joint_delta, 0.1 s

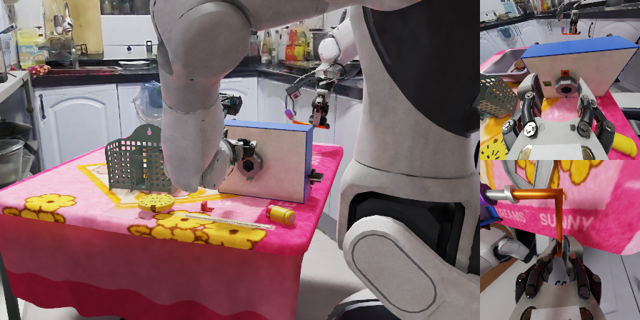R joints 26 -33 -74 -64 44 -35 57, 403 -459 105, 2 41 -91, 23 -89 -39, 9. L joints 27 -45 28 -86 42 -10 48, 376 52 151, 22 -97 -6, -97 -22 -8, 66. Camera -159 890 395, 52 -81 -28, -84 -54 0

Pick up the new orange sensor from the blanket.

R512510507479522497509491 L473524491446495511457492
